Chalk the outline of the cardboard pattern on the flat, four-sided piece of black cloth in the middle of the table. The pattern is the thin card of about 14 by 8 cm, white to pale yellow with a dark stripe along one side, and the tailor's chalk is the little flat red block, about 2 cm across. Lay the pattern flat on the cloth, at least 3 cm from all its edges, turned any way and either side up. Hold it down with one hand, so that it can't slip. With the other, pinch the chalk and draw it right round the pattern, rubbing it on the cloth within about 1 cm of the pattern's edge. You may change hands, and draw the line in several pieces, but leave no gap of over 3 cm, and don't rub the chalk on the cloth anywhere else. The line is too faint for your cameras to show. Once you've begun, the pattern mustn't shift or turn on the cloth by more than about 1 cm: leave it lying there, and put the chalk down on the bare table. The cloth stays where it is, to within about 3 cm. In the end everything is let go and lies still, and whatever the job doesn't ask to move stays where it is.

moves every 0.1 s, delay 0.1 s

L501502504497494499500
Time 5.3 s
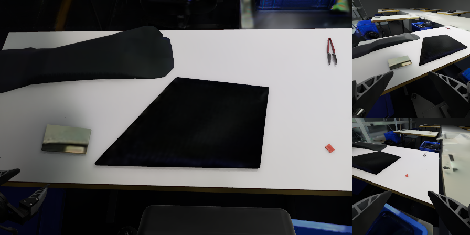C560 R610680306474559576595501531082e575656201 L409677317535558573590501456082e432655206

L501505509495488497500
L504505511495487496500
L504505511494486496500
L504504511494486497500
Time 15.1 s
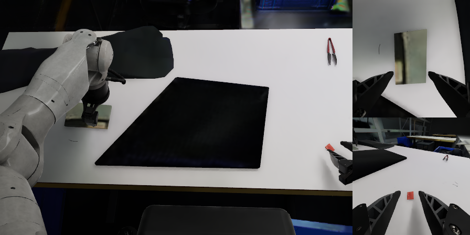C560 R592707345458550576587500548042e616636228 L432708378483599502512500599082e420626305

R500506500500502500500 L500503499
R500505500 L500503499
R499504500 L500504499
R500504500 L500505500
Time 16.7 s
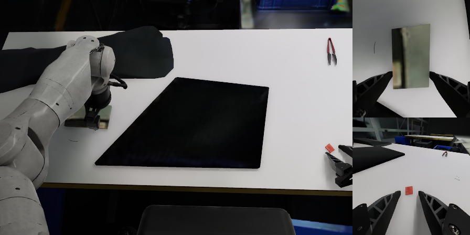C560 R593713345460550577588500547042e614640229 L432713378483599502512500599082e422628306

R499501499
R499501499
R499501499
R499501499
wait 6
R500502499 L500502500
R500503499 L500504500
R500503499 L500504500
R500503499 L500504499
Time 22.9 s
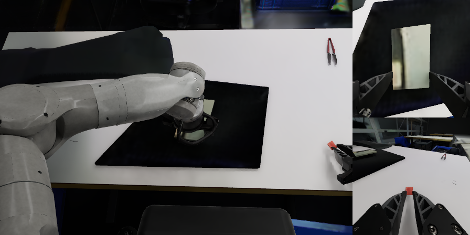C560 R592707345460550577589501546016e616636227 L500707359506598517595500469076e433613315

L501501498
hold
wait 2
L500502504
L500503509
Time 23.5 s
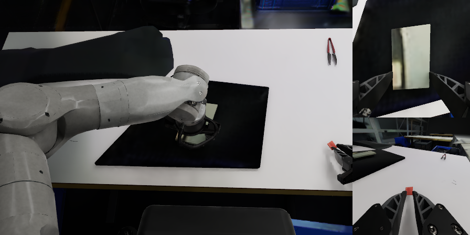C560 R592707345460550577589501546016e616636227 L500707359505598517595500468076e434613315

L500503511
L500503509
L500503508
L500502505
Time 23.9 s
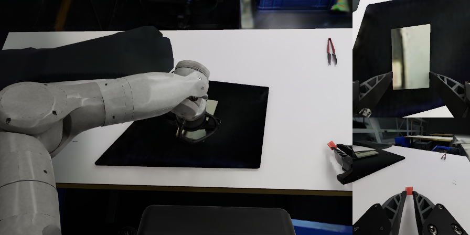C560 R592707345460550577589501546016e616636227 L500708363505598517595501468076e436614316

L500502504
L501502505
L500502506
L500502506
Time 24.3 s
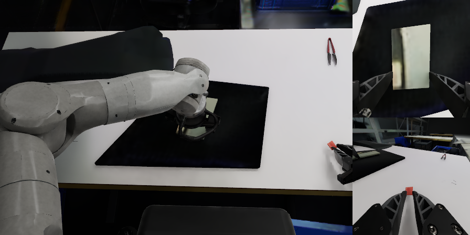C560 R592707345460550577589501546016e616636227 L500708365505598517595501468076e437614316

L500502505
L500502504
L500502504
L501502504
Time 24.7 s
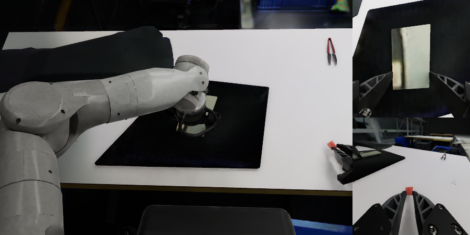C560 R592707345460550577589501546016e616636227 L500709367505598517595501468076e438614316

L501501503
L500501503
L500501502
L500503501
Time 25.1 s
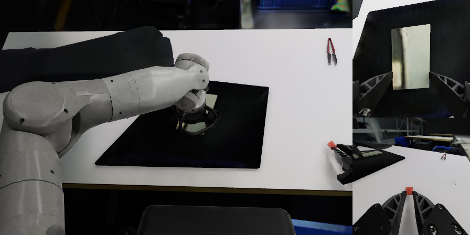C560 R592707345460550577589501546016e616636227 L500709368505598517595501468076e439615316

L501504500
L500505499
L500505499
L500505500e503497501
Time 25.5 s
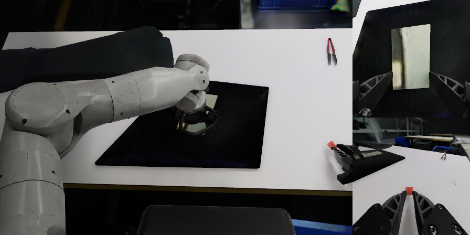C560 R592707345460550577589501546016e616636227 L500710368505598517595500468076e440615316

L500505500e503497501
L499504499
L499503499
L499503499
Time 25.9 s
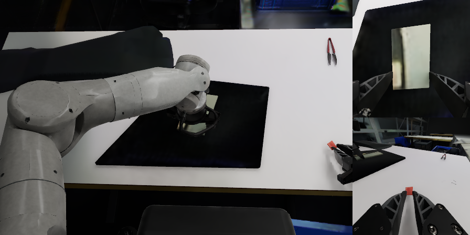C560 R592707345460550577589501546016e616636227 L501711369505598517595500468076e440614317

L499503499
L499503498
L499503498
L499502498
L499502498
L499502499
L499501499
hold
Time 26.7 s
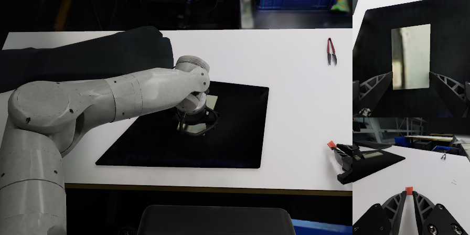C560 R592707345460550577589501546016e616636227 L501711368505598517595500468076e440615317

hold
hold
L499500499500501500514
L500500499500501500506
L500500500500500500505
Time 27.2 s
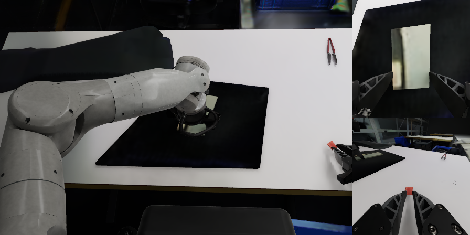C560 R592707345460550577589501546016e616636227 L500711368505598517595501467080e440615317

hold
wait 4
L501494500
L501488500
L501483502
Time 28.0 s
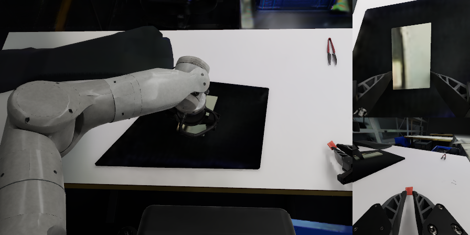C560 R592707345460550577589501546016e616636227 L500710367505599516595501468081e440614317

L501486505
L502491505
L502495503
L502495504
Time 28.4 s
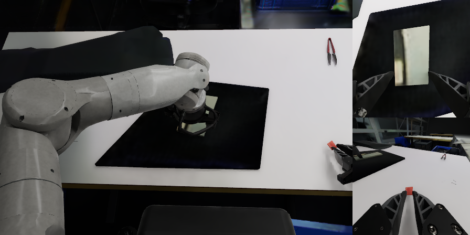C560 R592707345460550577589501546016e616636227 L500708367505599516595501467081e439613317

L501497503
L501498502
L500498502
hold
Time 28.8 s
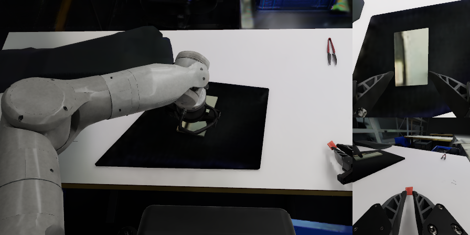C560 R592707345460550577589501546016e616636227 L500707368505598517595501468081e439612317

hold
hold
hold
L499500499505505495460
L498500499509510491460
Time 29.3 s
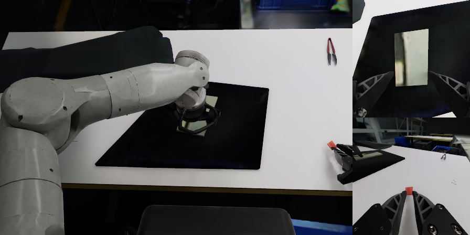C560 R592707345460550577589501546016e616636227 L500706369509598520594499465068e436612316

L497502495510512491460
L500503493510513491460
L499503492510513491463
L498502493511512491478
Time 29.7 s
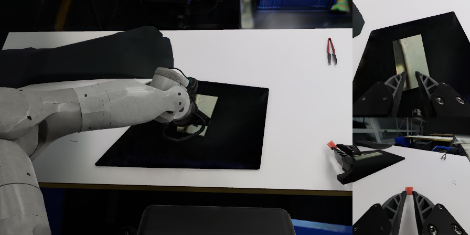C560 R592707345460550577589501546016e616636227 L499706369527591533585494448003e424613311

L498503493510512490500
L498504493510512490500
L497504494510512491500
L498504493510512491500
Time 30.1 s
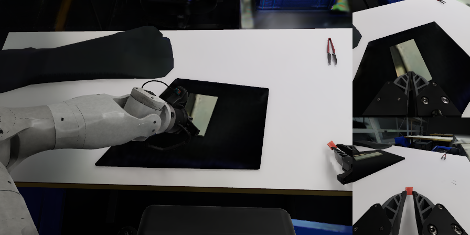C560 R592707345460550577589501546016e616636227 L498706368546579541574492433000e414614305

L497504495511512491500
L496506495510512491500
L495507496510511491500
L494506498511511491500
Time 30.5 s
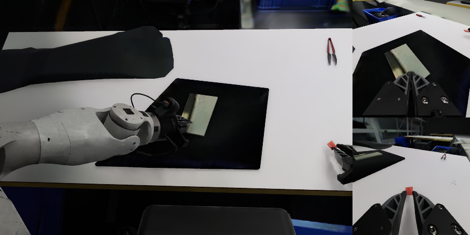C560 R592707345460550577589501546016e616636227 L498707367564564543559495420000e409616300

L495507497509510492500
L494507499508508494500
L496507499507507495500
L497507498503503498500
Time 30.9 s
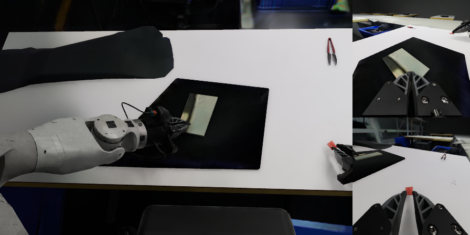C560 R592707345460550577589501546016e616636227 L497708367576550541548500412000e408619299

L498507498
L500505498
L500506498
L500506498
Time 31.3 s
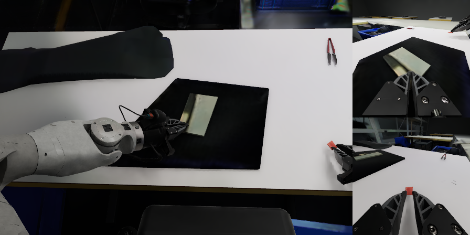C560 R592707345460550577589501546016e616636227 L496710367576550542548500412000e409621298

L500506498
L500506497
L499506497
L499507497
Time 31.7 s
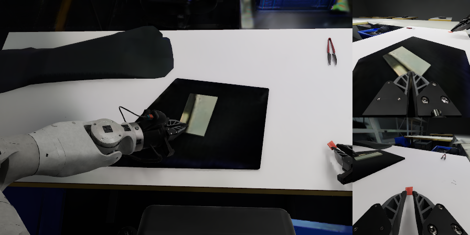C560 R592707345460550577589501546016e616636227 L496710367576550542548500412000e409621299

L499507497
L499506497
L499506496
L499506496
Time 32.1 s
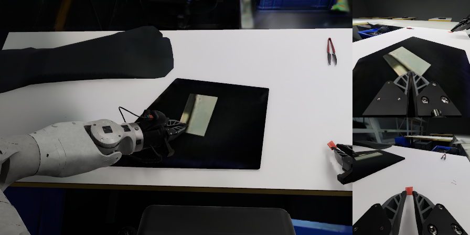C560 R592707345460550577589501546016e616636227 L496711367576549542548501412000e409622299

L499506496
L499505497
L499505497
L499505497
L499505497
L499505497
L499505497
L499505497
L499505497
R498501501e500501501 L499505497
R493501504501499500490e500503504 L499505497
R485502507501497500490e499505508 L499505497
R477503510500496501490e499507512 L499505496
R469502513500495501490e498509516 L499505496
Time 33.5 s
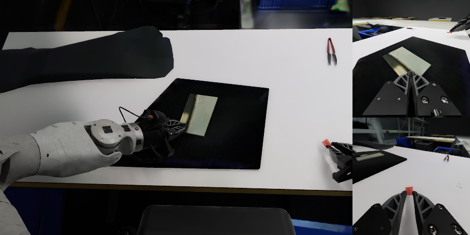C560 R587708348457549576587501549016e616638231 L496711367576549542548501412000e409622299

R463501516501494500490e498509520 L499505497
R457500518502492500490e497509524 L499505497
R453498518502491500490e497509527 L499505496
R452497519502490498490e497507530 L499505496
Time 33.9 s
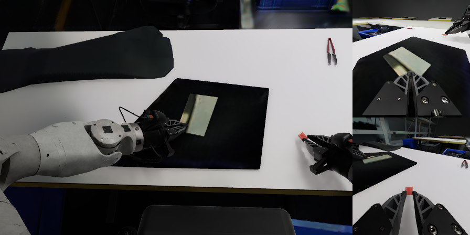C560 R570708354450548572582500558016e615641239 L496711367576549542548501412000e409622299

R451495519503489497490e497505533 L499505497
R451493518503488496490e497502535 L499505497
R454494516503488494490e497498535 L499505496
R458493515504488493490e497495536 L499505496
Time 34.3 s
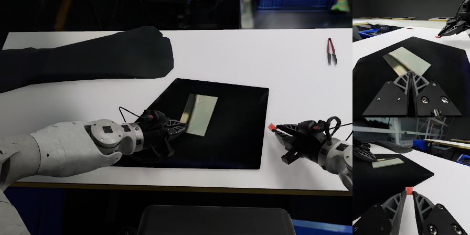C560 R551706361442549565571492570016e614641252 L496711367576549542548501412000e409622299

R462493514504489492490e497492535 L499505497
R468493513504489490490e497489534 L499505496
R474493512505489489490e498486532 L499505496
R481494511505491489490e498484530 L499505496
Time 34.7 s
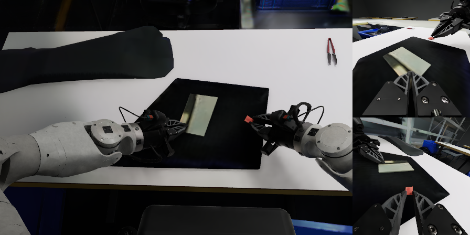C560 R538703366439553558558480579016e613638265 L496711367576549542548501412000e409622299

R487496510505492489490e498483526 L499505496
R492496510505492489490e498483523 L499505496
R497496509504494489490e498483520 L499505496
R500496509504495490490e499484516 L499505496
